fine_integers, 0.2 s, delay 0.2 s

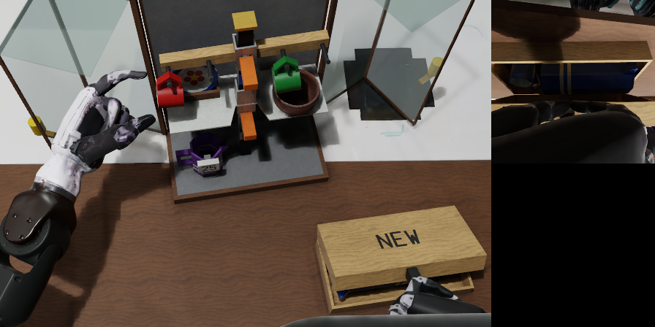R 319 -159 82, 64 12 -76, -16 99 2, 0, tips -26 97 160, -27 127 166, -36 102 114, -47 103 106, -63 105 95. L 517 186 228, 17 -92 36, 97 22 11, 53, tips 15 98 155, 12 171 153, 27 113 100, 43 111 100, 65 111 101. Camera 97 54 858, 46 0 -89, 1 -100 0
31854,-15916,8172,-1878,24300,944,0,-2552,9730,16040,-2651,12739,16619,-3560,10206,11423,-4661,10322,10648,-6279,10478,9483,51654,18560,22813,8754,9356,-11048,5333,1458,9826,15528,1242,17053,15328,2661,11322,10043,4303,11092,9980,6546,11067,10136

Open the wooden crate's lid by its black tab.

38817,-15192,13851,-2009,24950,624,0,-2553,9729,16041,-2651,12739,16619,-3560,10206,11423,-4661,10322,10648,-6279,10478,9483,51657,18566,22828,8764,9356,-11039,5798,1461,9857,15524,1245,17004,15331,2659,11323,10035,4303,11092,9980,6546,11067,10136
